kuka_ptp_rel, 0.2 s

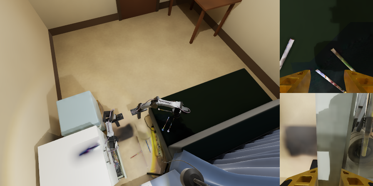R joints -18 100 51 -42 -1 -18, 257 -237 183, -1 3 -100, 1 -100 -3, 19. L joints 53 128 133 -93 3 -36, 268 501 360, 7 1 -100, 100 -1 7, 40. Camera 609 -64 1914, -43 17 -89, 36 93 0

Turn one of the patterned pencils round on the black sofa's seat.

R: GRIP(0.0)
L: PTP_REL {A1 2.00, A2 -3.63, A3 -4.54, A4 0.18, A5 -0.86, A6 9.76}
L: GRIP(42.3)
